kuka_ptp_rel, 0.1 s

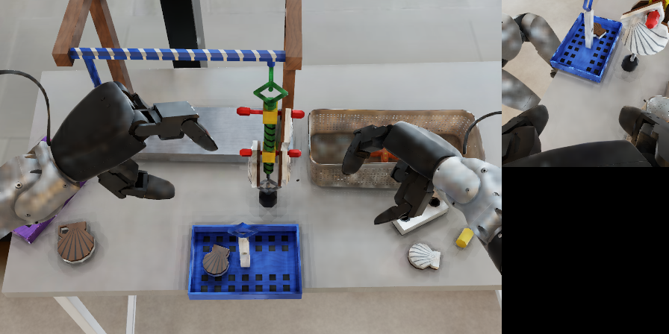R joints -58 -47 70 38 28 -4 12, 370 -107 88, -34 65 -68, 90 44 -3, 69, tips -26 57 126, -25 137 118, -53 60 57. L joints -60 76 -71 7 -11 -42 25, 306 94 231, 14 -71 -69, 34 -62 70, 60, tips 6 47 129, 6 117 134, 42 40 58. Camera -3 -1 702, 55 5 -83, 6 -100 -2

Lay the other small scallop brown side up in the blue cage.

R: PTP_REL {A1 0.28, A2 -0.84, A3 0.82, A4 0.11, A5 -2.78, A6 -3.25, A7 -1.67}
R: GRIP(75.3)
L: GRIP(66.0)
